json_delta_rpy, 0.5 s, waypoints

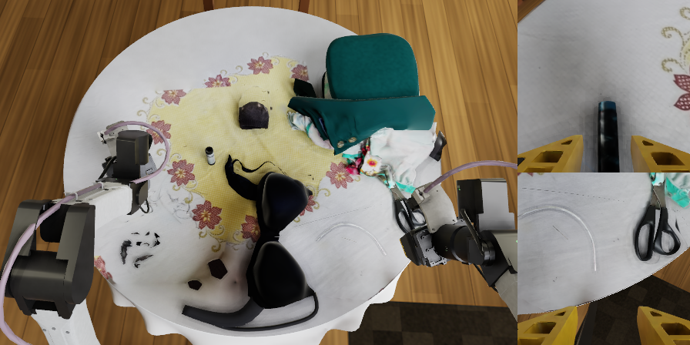R 286 -263 153, 36 18 -92, 43 -90 0, 39. L 491 360 34, 66 39 -64, 50 -86 -1, 30. Camera 32 34 904, 45 1 -90, 5 -100 1

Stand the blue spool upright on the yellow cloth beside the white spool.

{"right": {"position": {"x": 0.1, "y": -0.2, "z": 0.1}, "rotation": {"roll": -0.1, "pitch": -0.1, "yaw": -0.1}}, "left": {"position": {"x": 3.7, "y": 4.3, "z": -21.0}, "rotation": {"roll": -0.4, "pitch": -0.6, "yaw": 1.5}, "grip": 0.33}}
